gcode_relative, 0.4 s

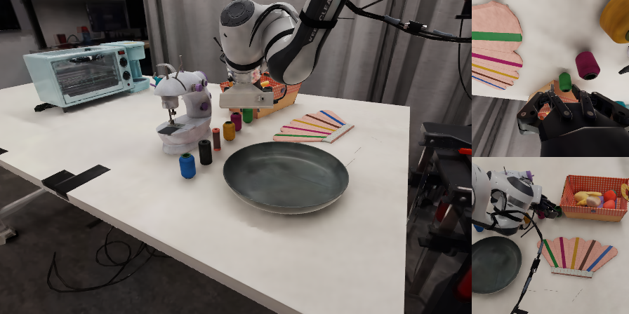R 670 -226 52, 15 -61 -78, 97 26 -1, 50. Camera 390 518 320, 36 -80 -49, -92 -39 -3

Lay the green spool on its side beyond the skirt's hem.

G91 G1 X0.1 Y0.2 Z0.9 A0.0 B0.0 C0.0 S49.4
